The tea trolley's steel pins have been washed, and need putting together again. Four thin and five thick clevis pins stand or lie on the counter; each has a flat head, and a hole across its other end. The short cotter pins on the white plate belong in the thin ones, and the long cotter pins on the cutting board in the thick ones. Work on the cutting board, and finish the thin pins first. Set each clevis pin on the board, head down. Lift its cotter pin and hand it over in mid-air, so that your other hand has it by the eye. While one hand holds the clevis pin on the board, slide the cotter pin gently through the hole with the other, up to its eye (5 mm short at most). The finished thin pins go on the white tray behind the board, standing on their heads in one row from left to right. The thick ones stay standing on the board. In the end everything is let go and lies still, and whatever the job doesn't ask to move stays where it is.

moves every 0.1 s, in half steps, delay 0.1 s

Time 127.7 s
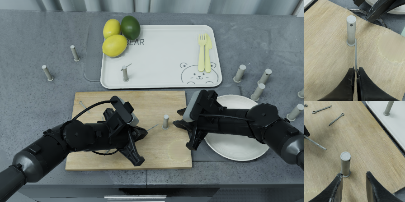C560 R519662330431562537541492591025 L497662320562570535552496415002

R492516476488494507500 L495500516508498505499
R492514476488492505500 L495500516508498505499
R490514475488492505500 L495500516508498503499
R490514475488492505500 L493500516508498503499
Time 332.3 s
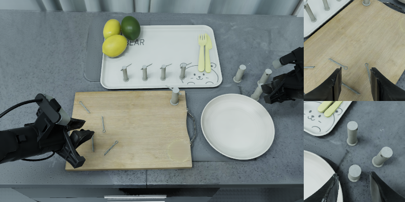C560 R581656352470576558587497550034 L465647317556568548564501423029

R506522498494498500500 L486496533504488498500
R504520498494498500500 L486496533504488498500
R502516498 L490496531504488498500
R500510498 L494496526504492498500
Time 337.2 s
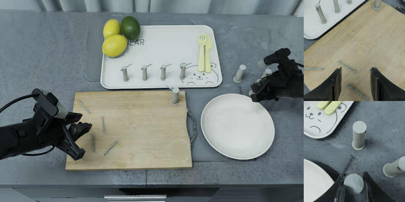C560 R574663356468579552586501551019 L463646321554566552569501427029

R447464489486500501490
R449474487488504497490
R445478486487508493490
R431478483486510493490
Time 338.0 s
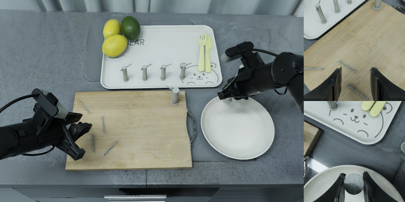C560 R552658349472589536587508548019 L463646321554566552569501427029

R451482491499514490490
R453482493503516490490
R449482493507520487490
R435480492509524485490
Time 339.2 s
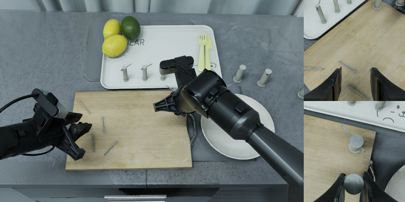C560 R520656338492590542597497524019 L463646321554566552569501427029

R418482533536512506490
R421486545537510508490
R445486548532506506490
R464488557528502504490
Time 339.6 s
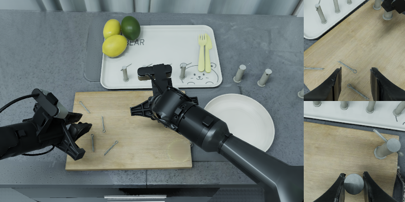C560 R506658338493585551599498516019 L463646321554566552569501427029

R476488560526500502490
R482484559526498502490
R492482559524498500490
R498480556522498501490
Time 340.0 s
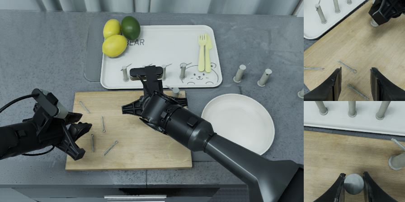C560 R501663343492583555599500514019 L463646321554566552569501427029

R504476554520498499490
R505474552520498499490
R507472550520496499490
R507470548520496499490
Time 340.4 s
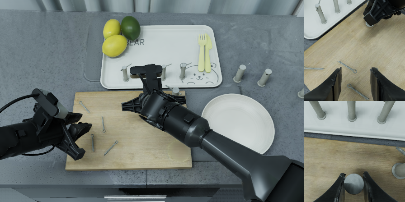C560 R502665346492583556599501513019 L463646321554566552569501427029

R505474542520496497490
R504480536520496497490
R504478532518496497490
R504478530518496495490
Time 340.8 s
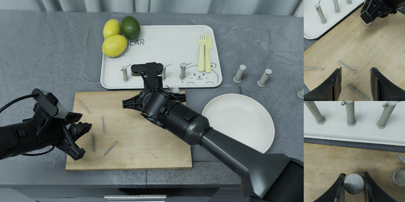C560 R502665348491581557599502513019 L463646321554566552569501427029

R506478528516496495490
R506478528516496495490
R508478528516496495490
R508478526516496495490
R506480524514496495490
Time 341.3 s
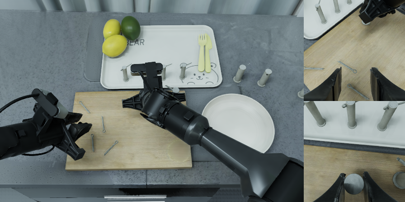C560 R501665349491580559599501514019 L463646321554566552569501427029

R505482518510498497490
R503486510506498498490
R500490506
R498490502
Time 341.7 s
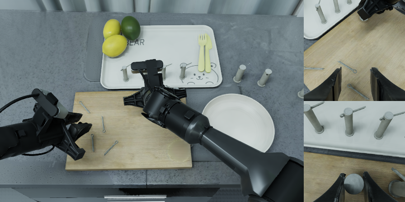C560 R502664351492578562599499515019 L463646321554566552569501427029

R498492502
R498494500
R500496500
hold
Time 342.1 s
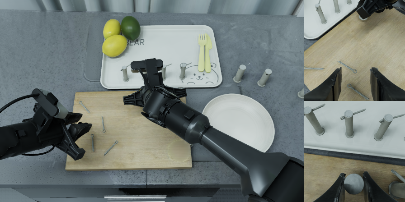C560 R502663352492578562599499515019 L463646321554566552569501427029

hold
R500502500
R500506500
R500510500
R500514498
R502518498
R502524496
R502522496
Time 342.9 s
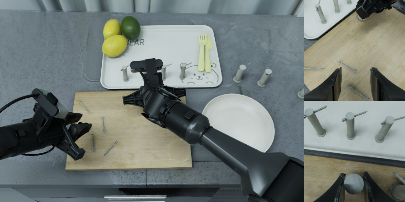C560 R502664352491577563599499515019 L463646321554566552569501427029

R502518496
R502516496
R502516496
R502514496
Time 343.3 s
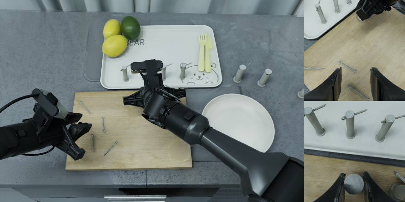C560 R502665352491577563599499515019 L463646321554566552569501427029

R502508498
R502504498
R502504498
R502504498
R502504498
R502504498
R502504498
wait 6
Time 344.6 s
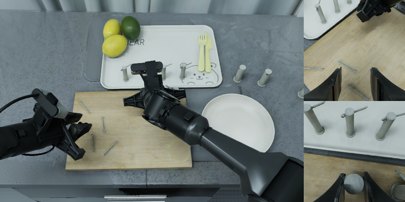C560 R502665352491577563599499515019 L463646321554566552569501427029

R500502498500502500520
R500502498500502500520
R500502498500500500516
R498496502
R498494502
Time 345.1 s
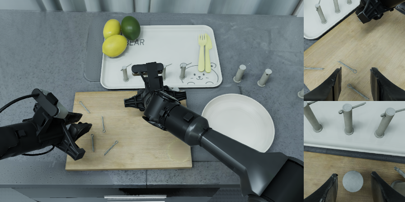C560 R502666351492578562599499514037 L463646321554566552569501427029

R498494502
R498494502
R499474486 L500498506486492497500
R502454470 L501496512472484494500
R505440456 L501504514461476493500
R511436447 L503514512455474493500
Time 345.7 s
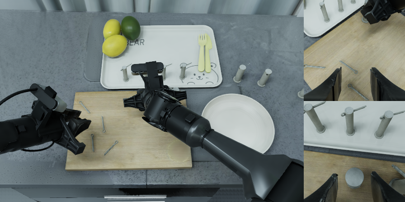C560 R502662349491577563599500515037 L463645323552569551573495432029

R525446448494498496500 L501522512456472495500
R537456451489496493500 L499524514458470497500
R559482460481488489500 L497524516460468499491
R578502467477482487500 L495524516462468501491
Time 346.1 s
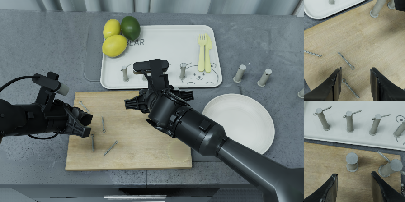C560 R505652342490578562599499517037 L463647326547578542583478449027

R565514478479484489500 L495518510474476502495
R565518478479480491500 L495518508476476504500
R566522472478476493500 L493520511474474504500
R553520476482480495500 L495516508480478503500
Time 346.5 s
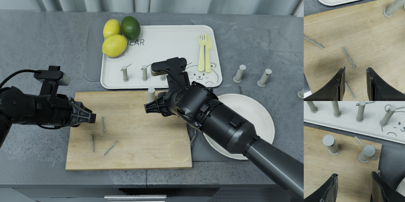C560 R517651338489584553596496526037 L462650328541584536590470467021

R552518471482476501500 L491518511478474505500
R556520462482472503500 L491520515476470508500
R563518456485466509500 L487522519475464510500
R559514454489462513500 L485524519475460512500
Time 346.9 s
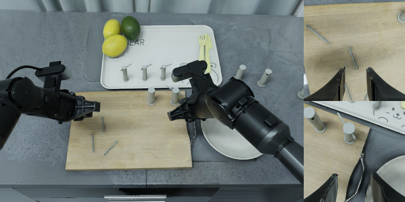C560 R528652333484589544592498539037 L462653331534588531594468487021

R547506457497462518500 L485524519477458512500
R538502461501464522500 L483524519479456513500
R528498466510468525500 L481524519481456513500
R522494472514470527500 L479524521483456515500
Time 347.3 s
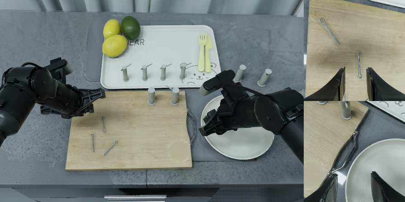C560 R541652324469587538581503558037 L461658336523594525594472519021

R515492481518476527500 L479522521485454517500
R511490487520482525500 L479522521487454519500
R506490494520488523500 L477520518491456519500
R500492500515492521500 L477518516493462518500
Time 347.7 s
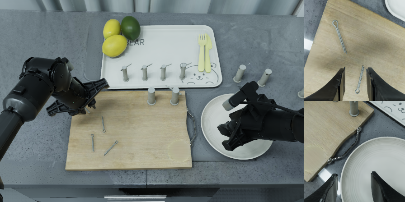C560 R546649320458580543573502568037 L461662340513597521588479542021

R494496504509496519500 L477510510497470516500
R493498509507498520500 L478506507499478516500
R493498509505500520500 L478504503499482516500
R493498511503500520500 L478504503499484516500
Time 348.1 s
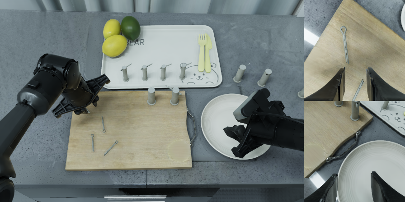C560 R549648318454575548569497572037 L460666343505598520580484558021

R489500511501502518500 L478500499501490516500
R489500511501502518500 L478500497501494514500
R491500511501502520500 L478500495501496514500
R489500511501502520500 L478498495501498514500
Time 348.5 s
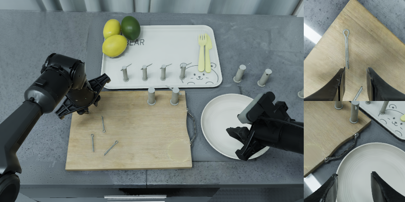C560 R550647318453572551568493573037 L460668343502598518575487565021

R487502513497502518500 L478494495501500512500
R485502513495504518500 L480492495503502512500
R485504513493504518500 L480490495503502512500
R483504513493504518500 L480488495503502512500
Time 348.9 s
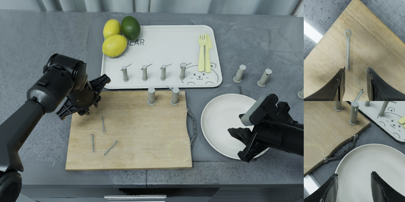C560 R550646318452570553568492573037 L460670343501598518574488566021

R483504513493504518500 L480488495503504512500
R485504513493504516500 L482490493503504510500
R489504511493504513500 L487490493500502506500
R490502507497502508500 L492492495
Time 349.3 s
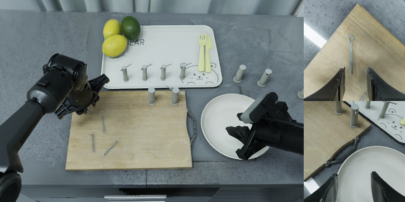C560 R549647319449569552569496572037 L458669344497598519575489565021

R494498502498502506500 L496496496
R496498500
hold
hold
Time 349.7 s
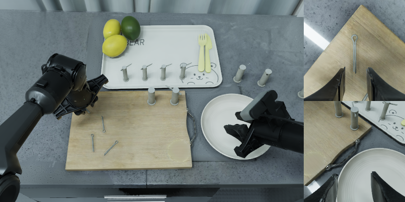C560 R548647320448568552570499572037 L457668343496598519575490565021

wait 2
L498504504498502500492
L496510506496502502492
L495514508492502503500
L493520509490502503500
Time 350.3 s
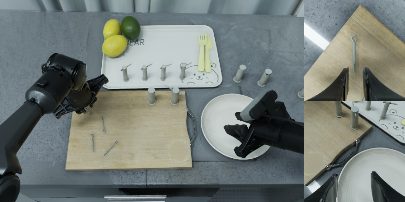C560 R548647320448568552570499572037 L457668343496598519576491564013

L494518506492500503500
L492518507492500501500
L492518507490500501500
L490518507490500503500
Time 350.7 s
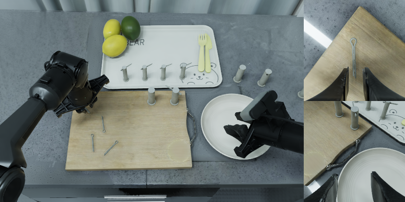C560 R548647320448568552570499572037 L457670344495599515577494564013

L494518504492498501500
L496518502494498500500
L496516500
L496516500
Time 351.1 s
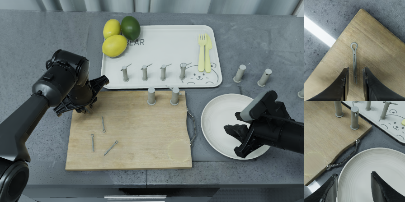C560 R548647320448568552570499572037 L456672345493599512577497563013

L496518502496498500500
L496520500494498500500
L496520498494498500500
L496514500
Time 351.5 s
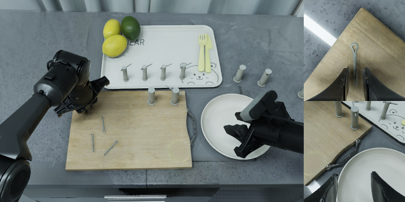C560 R548647320448568552570499572037 L456673345493599511577498563013

L496510500
L496510500
L496508500
L498508500
L500506500
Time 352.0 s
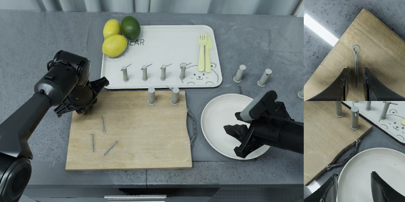C560 R548647320448568552570499572037 L456674345493599510577499564013

L500504500
L500500500
hold
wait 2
L500500502502500500487
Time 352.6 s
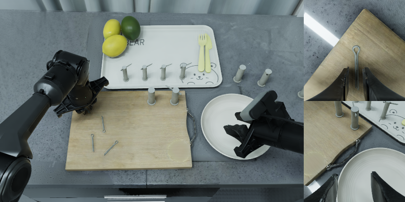C560 R548647320448568552570499572037 L456674345493599510577499564013

L500500502502500500487
hold
hold
hold
R490490501494498506482 L506486504504508500498
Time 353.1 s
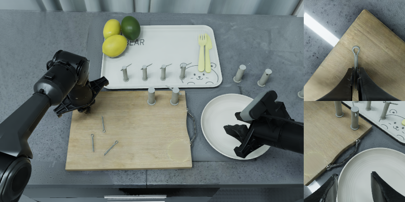C560 R548647320448568552570499572037 L456674345493599510577499564003

R482482501491498511482 L515470509508516497498
R472480502485498515489 L525464510510532497498
R468482502483498519500 L533462512514542495498
R466486502481498521500 L539462509516548495498
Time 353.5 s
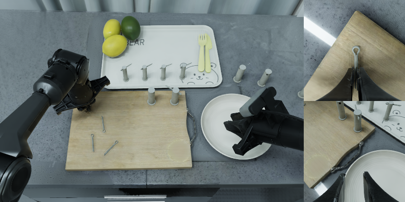C560 R546646320445568549570505572019 L456673346494599512582498557003

R464488502481498521500 L545464507518550495498
R464486500481496521500 L544468505518550495498
R464486500481496519500 L544470501518552497498
R462488499481496519500 L544472501518552497498
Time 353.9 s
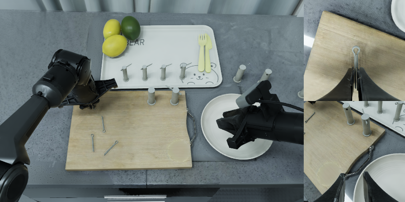C560 R542645321439566543569519570019 L461670346500598518594494533003

R462488497481496521500 L544470501518552497498
R462488497481494521500 L544470501518550497498
R460486497481494521500 L544470499520550497498
R458486495481494519500 L546470499520550499498
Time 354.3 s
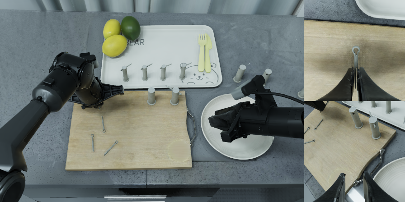C560 R537645322433564537567531567019 L466668346506597522600493505003

R457486493481494519500 L546470499522550499498
R457484493481494521500 L546470499522550499498
R457484493481492521500 L546468499522550497498
R457484491479492521500 L546468499524550496498
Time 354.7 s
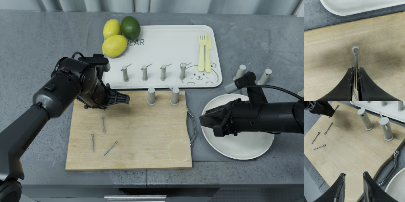C560 R532645322428562531564543564019 L471666344511596526597495478003

R455484489479490521500 L546468499524550496498
R455484487481490519500 L546468499524550498498
R455484487481490519500 L546466499526550498498
R457484487483490519500 L546466497526548498498
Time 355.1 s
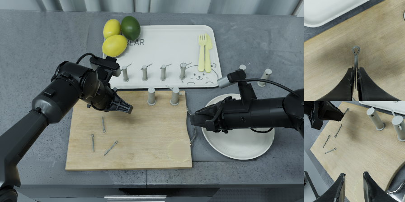C560 R526645322422559524559555559019 L476664343517594529588499452003

R459484485485492517500 L548464497528548498498
R463484484487490517500 L548464497528548498498
R465482484489490515500 L548464497528548498498
R469482484491490513500 L546464497528546498498
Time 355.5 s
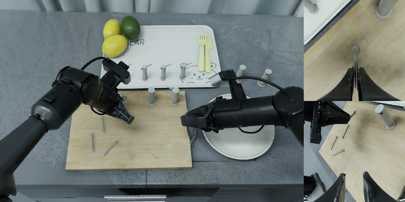C560 R521646322419556518555563555019 L480662341522592532571507430003

R469482482493490513500 L546464497530546496498
R473482482493492511500 L546462495530546496498
R475482484495492510500 L546462495530546498498
R477482483497492510500 L546462495532544498498
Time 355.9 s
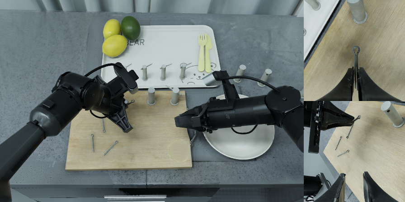C560 R518647322417554515553567553019 L484661339528589535550517415003

R479480485497492510500 L546462495532544498498
R481482487499492508500 L546460495532542498498
R481482487499492508500 L546460495532542498498
R481482487501494508500 L544460493534542496498
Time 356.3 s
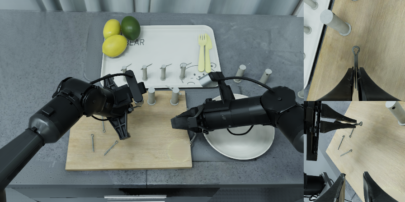C560 R515648321416553513552569551019 L489658336534586537523531407003

R483480487501494508500 L544460493534542496498
R487480489500494506500 L544458493536542498498
R489480487500494506500 L544458493536540498498
R491480487500494506500 L542458493536540498498
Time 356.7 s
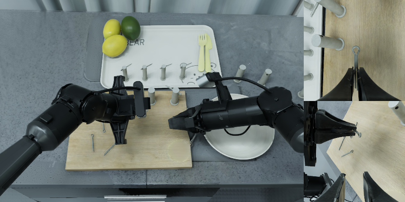C560 R514648321416553513551569551019 L493656333540583539497543410003

R493478486500494506500 L542458493536538498498
R493478486500494506500 L542458493536538498498
R493480488500494506500 L542458491536538498498
R495484488500494506500 L540458491536536498498
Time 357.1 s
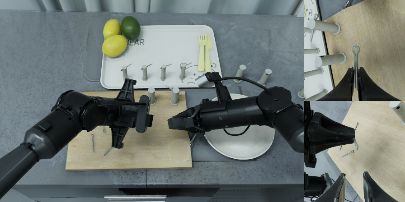C560 R514648321416552512551569551019 L496654331545580540477554419003

R497488492 L536458494534532496498
R500492494 L532460498528524492498
R500494498 L530462500526520492498
L530462500526518492498
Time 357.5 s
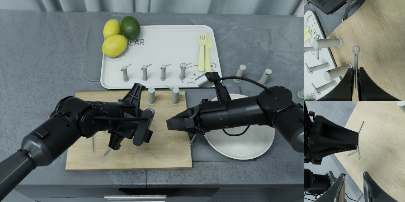C560 R513646320414551510548571552019 L498652328549577541459562433003

L530464500524516492498
L528464500523514490498
L528464500523514490498
L524466504517508489498
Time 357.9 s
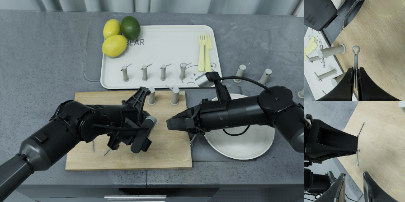C560 R513646320414550510548570553019 L500651326552575542450566444003

L523466509513502487498
L521470511509498485498
L521470511507496486498
L519470511507496486498
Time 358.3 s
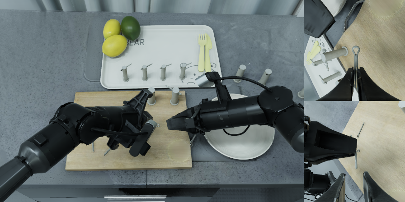C560 R513646320414550510548570553019 L501651326553574542447567448003

L519470509507496486498
L517472509505496488498
L513480507503498492498
L506488506502498494498
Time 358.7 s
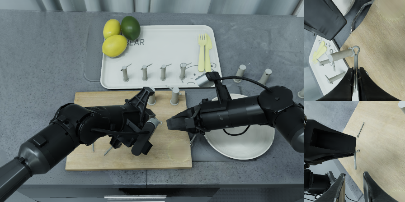C560 R513646320414550510548570553019 L502649327556570544451571449003

L502494504
L500498502
hold
hold
